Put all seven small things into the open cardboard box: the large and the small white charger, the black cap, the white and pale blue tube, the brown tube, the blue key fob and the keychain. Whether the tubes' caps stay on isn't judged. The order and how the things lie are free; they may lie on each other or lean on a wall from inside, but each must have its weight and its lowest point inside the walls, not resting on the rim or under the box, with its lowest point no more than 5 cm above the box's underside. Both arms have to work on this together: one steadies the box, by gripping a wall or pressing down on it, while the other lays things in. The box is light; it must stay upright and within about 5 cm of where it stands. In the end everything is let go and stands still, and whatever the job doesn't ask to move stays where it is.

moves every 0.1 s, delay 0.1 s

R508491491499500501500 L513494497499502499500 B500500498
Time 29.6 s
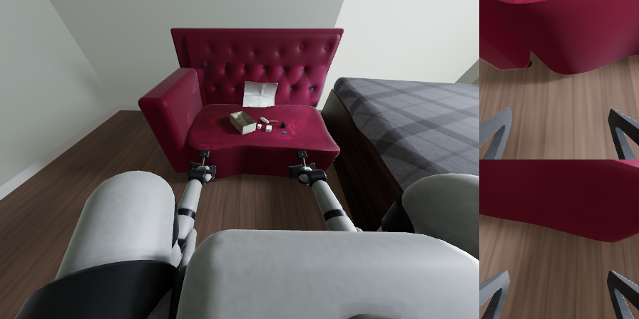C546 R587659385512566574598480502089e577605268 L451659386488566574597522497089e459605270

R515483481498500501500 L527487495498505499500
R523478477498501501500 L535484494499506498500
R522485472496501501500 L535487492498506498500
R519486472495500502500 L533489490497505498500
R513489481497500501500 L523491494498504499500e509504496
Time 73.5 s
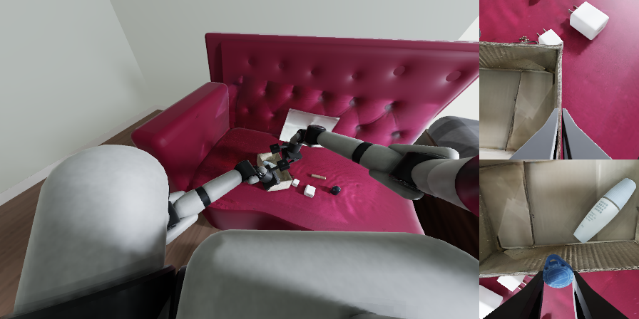C546 R556638374485599498490501599026e592557294 L546642347569571515521500402003e448589284

R473498499501496502490
R481509499501497501490
R483519499501497501490
R483520499
R487519499
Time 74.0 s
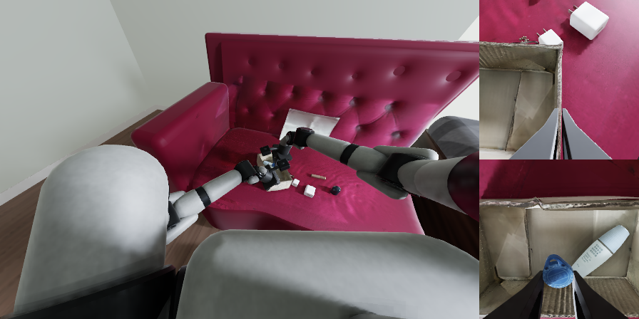C546 R545641373483599497484500599026e588560296 L546642347569571515521500402003e448589284

R494516502
R497514502
R496512502
R496508503
R496505503
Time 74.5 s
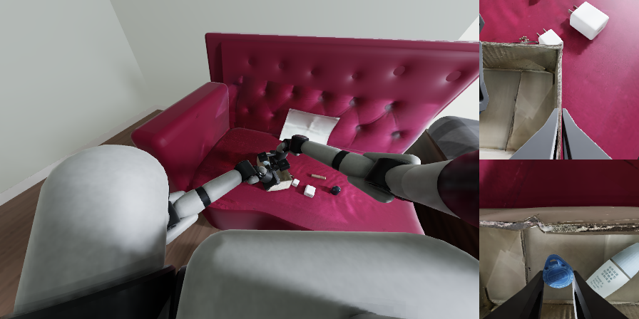C546 R543649373483598497483501599026e584564297 L546642347569571515521500402003e448589284

R496505503
R497506503
R497507502
R497506503
R497503503501499501514
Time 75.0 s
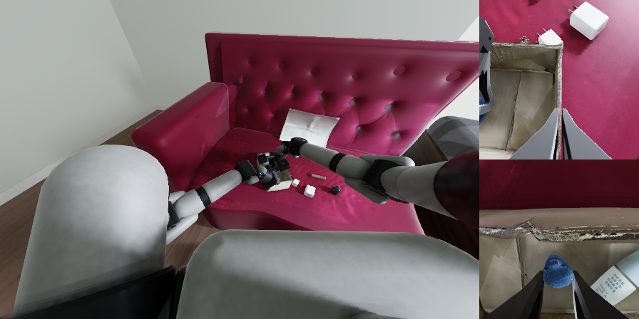C546 R543653373483598497483500599026e583566297 L546642347569571515521500402003e448589284

R497500503501499500510
R496499503501499500508
R497499503
R498499502
R498499502
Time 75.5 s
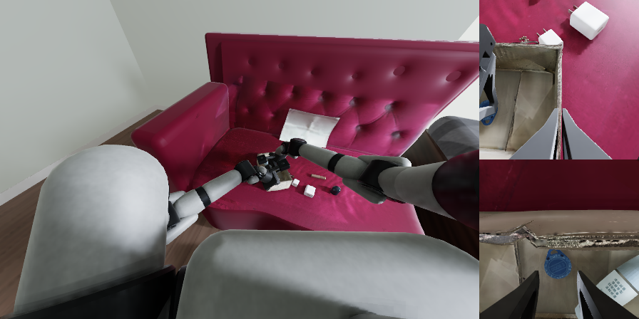C546 R543653373483598497483501599034e582566297 L546642347569571515521500402003e448589284

R498499502
R498499502
R499499501
hold
hold
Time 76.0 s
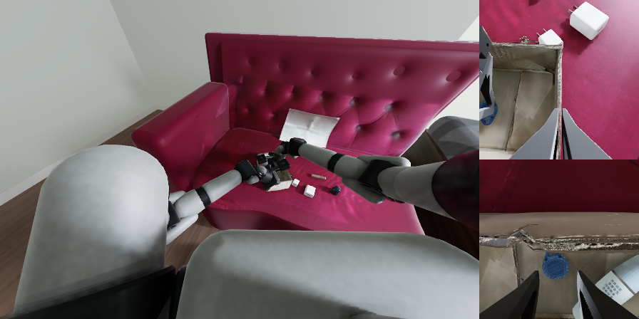C546 R542653373483598497482500598034e582566297 L546642347569571515521500402003e448589284

R500486500
R500472500
R508461502501504501500
R518458505501507502500
R528475505500512504500
R531490505500517506500
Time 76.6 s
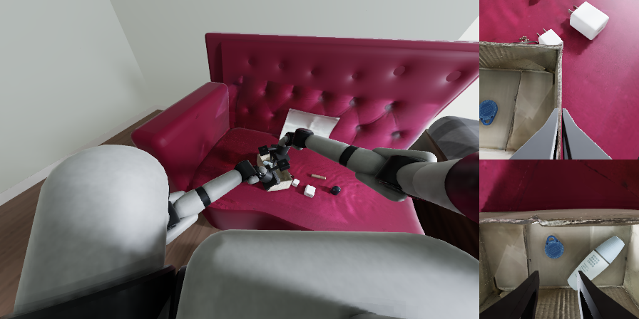C546 R543638374479598500487497599034e589561295 L546642347569571515521500402003e448589284

R532500501501519507500
R529505494500518507500
R527506487500518507510
R526503483500519507510
R525503477500519507517
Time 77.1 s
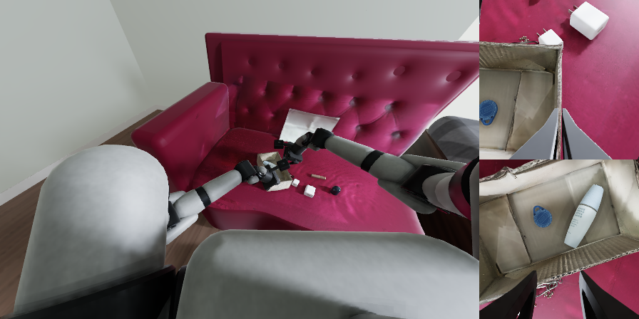C546 R556636375469594511517494598038e598561288 L546642347569571515521500402003e448589284

R523505472500518507512
R522509472500517506513
R521511476499515505508
R517510481499512504505
R513509486499509504500
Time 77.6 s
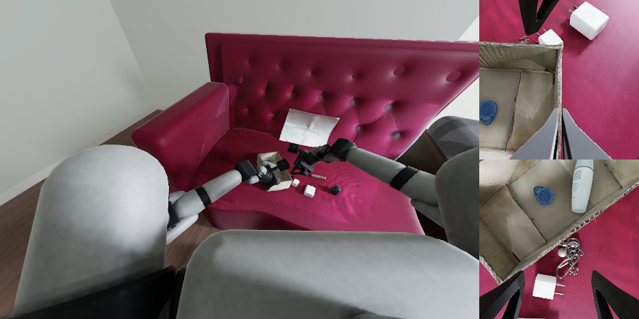C546 R566637365462589525548496588061e609563274 L546642347569571515521500402003e448589284

R510508489499507503500
R509507491499505502500
R506505493499504502500
R506504495500504502500
R505504495500504502500
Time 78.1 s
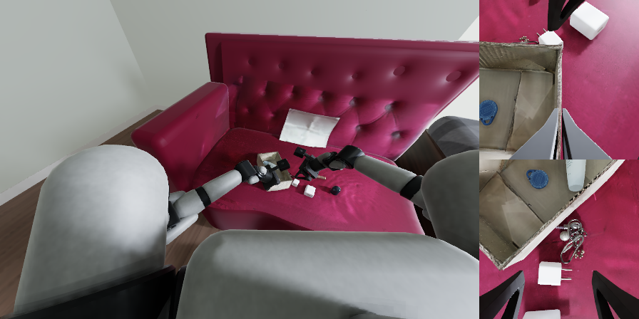C546 R571640361461587529558498582061e612564269 L546642347569571515521500402003e448589284

R505505494500504502500
R505504494500503502500
R502502495
R500501497
hold
